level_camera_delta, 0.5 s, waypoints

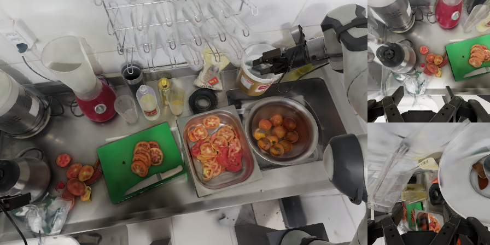R 283 737 500, -80 60 7, 60 80 8, 82. L -463 641 19, -4 97 25, 99 -1 16, 88. Camera 1207, 0 94 35, 100 0 0

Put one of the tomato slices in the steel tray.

R333503330497531434505 L500500500500500500499
